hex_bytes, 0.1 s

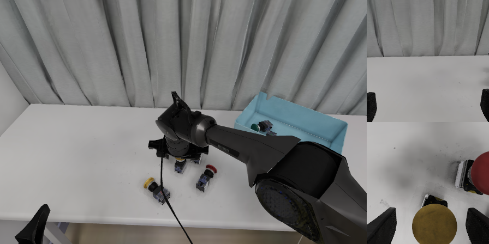R 1 500 411, 5 94 34, 99 -1 -11, 67. L -287 369 174, 5 13 99, 100 -1 -5, 101. Camera 567, 1 66 75, 100 -2 0

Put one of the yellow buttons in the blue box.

80A8017FC7FC80A80260C800800800800800800000
